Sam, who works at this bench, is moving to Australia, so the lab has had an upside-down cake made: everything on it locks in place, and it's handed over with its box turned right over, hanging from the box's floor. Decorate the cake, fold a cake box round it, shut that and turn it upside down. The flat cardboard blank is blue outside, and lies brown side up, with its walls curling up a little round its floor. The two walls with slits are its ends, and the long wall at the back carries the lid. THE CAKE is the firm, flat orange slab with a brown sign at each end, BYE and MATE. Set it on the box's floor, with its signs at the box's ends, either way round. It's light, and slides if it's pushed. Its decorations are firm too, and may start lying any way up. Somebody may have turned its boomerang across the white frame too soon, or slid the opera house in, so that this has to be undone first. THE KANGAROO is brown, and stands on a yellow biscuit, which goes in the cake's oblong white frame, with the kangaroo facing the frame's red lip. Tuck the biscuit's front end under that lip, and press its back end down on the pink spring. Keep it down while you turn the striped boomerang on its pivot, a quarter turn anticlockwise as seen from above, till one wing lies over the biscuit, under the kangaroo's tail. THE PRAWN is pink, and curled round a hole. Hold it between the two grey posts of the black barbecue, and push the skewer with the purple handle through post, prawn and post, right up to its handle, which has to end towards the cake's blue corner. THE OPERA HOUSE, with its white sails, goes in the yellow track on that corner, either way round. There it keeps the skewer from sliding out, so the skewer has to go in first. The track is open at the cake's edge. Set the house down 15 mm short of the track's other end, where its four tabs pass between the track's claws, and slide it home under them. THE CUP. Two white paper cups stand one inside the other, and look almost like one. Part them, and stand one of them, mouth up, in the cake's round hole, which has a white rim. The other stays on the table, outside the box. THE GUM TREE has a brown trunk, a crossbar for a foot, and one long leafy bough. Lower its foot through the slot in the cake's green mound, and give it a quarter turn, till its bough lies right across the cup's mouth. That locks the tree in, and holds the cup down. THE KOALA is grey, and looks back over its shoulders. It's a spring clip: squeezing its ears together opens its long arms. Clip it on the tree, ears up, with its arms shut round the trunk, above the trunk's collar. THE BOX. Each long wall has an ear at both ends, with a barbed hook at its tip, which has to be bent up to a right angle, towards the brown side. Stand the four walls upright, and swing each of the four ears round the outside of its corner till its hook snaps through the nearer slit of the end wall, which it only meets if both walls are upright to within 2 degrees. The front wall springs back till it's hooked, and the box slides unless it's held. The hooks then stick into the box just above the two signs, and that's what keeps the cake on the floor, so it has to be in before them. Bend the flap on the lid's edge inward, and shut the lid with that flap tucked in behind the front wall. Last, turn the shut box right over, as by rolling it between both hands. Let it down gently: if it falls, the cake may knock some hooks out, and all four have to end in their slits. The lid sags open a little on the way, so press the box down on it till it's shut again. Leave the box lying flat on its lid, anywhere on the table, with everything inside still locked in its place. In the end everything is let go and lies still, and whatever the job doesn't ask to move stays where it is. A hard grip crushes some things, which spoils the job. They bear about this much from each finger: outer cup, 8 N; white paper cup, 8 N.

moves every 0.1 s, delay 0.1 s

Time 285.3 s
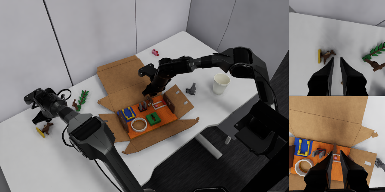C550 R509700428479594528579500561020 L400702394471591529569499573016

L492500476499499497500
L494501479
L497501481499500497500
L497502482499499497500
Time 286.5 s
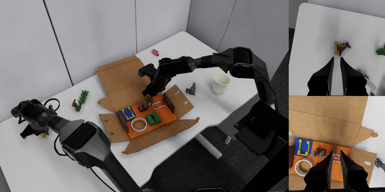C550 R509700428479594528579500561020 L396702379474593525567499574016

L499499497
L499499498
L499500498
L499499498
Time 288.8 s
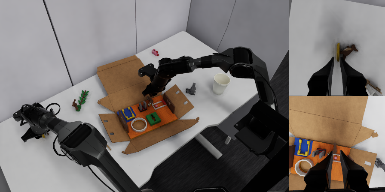C550 R509700428479594528579500561020 L392712380473594520566503575016

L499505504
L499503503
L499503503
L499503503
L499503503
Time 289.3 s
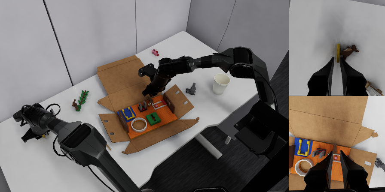C550 R509700428479594528579500561020 L392713380473594520566503575016

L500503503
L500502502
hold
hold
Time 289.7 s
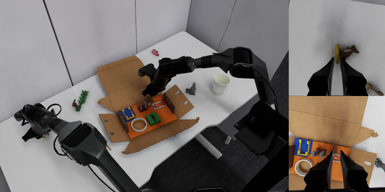C550 R509700428479594528579500561020 L392713381472594520567504574016

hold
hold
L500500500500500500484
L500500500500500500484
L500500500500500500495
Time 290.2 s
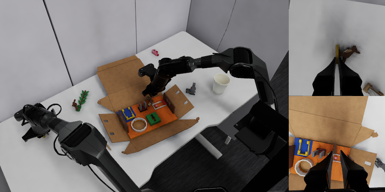C550 R509700428479594528579500561020 L392713381472594520567504574005

hold
hold
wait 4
R501495498504490502523 L504487500500501499496
R501491496507480503523 L508473501501502499496
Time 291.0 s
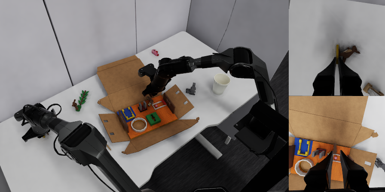C550 R509700428479594527579500562025 L392713381472594520567504574005

R502487495510471505512 L524469505502507498496
R501483495513468506500 L537468510505511498496
R501482495514468506500 L554475515506515497496
R501481495515469506500 L562482518508517496496
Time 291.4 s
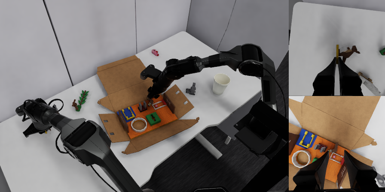C550 R510697426466590528558497581043 L399705382474594524571502570005

R501481495516469506500 L565484519508518496496
R501482494516469506500 L565483519509518496496
R501482494517469506500 L565482518509518496496
R501482494518470507500 L565482518509518496496
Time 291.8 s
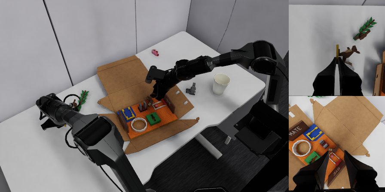C550 R510692424451583527529486595043 L419700387485592535584493555005

R501481494519471507500 L566482518509518496496
R502481496519472507500 L566482517509518496496
R502481497520473507500 L566482517509518496496
R503481497520473508500 L566482516509518496496
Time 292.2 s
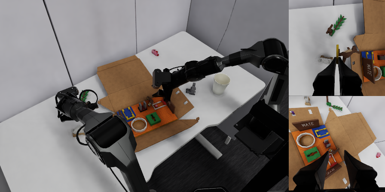C550 R511687421437574524499469595043 L440694393497589545592486536005

R503481496521474507500 L566482516509518496496
R503481495522475507500 L566482516509518496496
R503481495522477509500 L566482516509518496496
R503481495521478511500 L566482515509518495496
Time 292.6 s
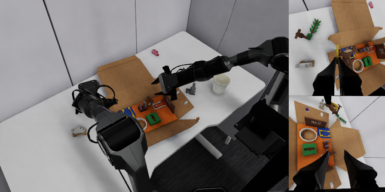C550 R511682419426564519475448581043 L461689399510585552597480515005

R503481495523478511500 L567482514509518495496
R503482495524479510500 L568481513509518495496
R503484495523479509500 L569481513508519494496
R503485495521481509500 L569481513508519494496
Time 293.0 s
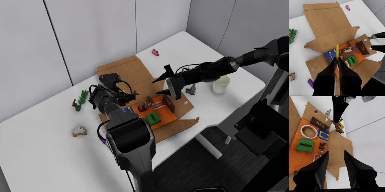C550 R512678418416552513464427558043 L481683405523579557597476494005

R504486493522478509500 L548487507505513495496
R505486492524475509500 L527491502503507497496
R505488491525472508500 L510494499502503498496
R506491490524471507500 L504495499
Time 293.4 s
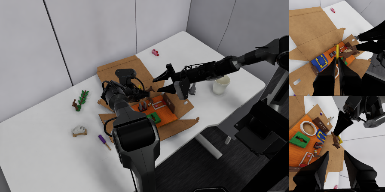C550 R512674416409542503461413529043 L495681408532575558595474480005

R506495489523471505500 L504496498
R506500489521472504500 L504496498
R505502491520473503500 L503497498
R505503492520473503500 L502499498
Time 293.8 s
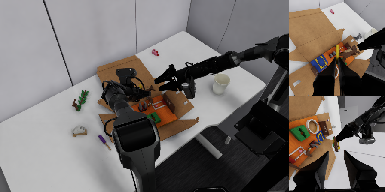C550 R514671413409537484463407493043 L495680408533574558594474479005

R504502494513481502500 L501500498
R503503496506490500500
R502503499501497499500
R501503501
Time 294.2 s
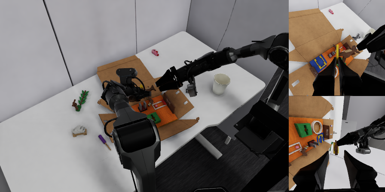C550 R515671411412538472469409473043 L496679408534574558594473478005

R500502501
R500502501
R500502501
hold
hold
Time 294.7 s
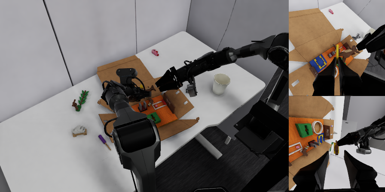C550 R515672412412539471468409473043 L496679408535574558594473478005

hold
hold
R491502498
R484504496501499500500
R482505495
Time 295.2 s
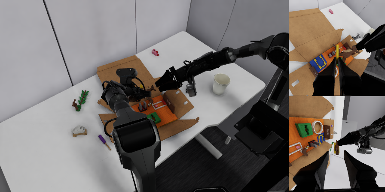C550 R514672412412539471468409474043 L496679408535574558594473478005

R483505495
R485505497
R487504498
R491503499
